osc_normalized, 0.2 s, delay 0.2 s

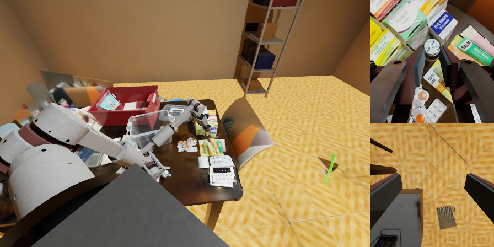R 447 -400 165, 27 3 -96, 1 -100 -3, 78. L 738 407 105, 46 -6 -88, -13 -99 0, 20. Base. Head 40 41. Camera 100 34 806, 56 49 -67, 64 -77 -2

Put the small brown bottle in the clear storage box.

[0.000, 0.000, 0.000, 0.000, 0.000, 0.000, -1.00, -0.083, 0.051, 0.322, -0.004, -0.002, 0.068, 0.62, 0.000, 0.000, 0.000, 0.000, 0.000]
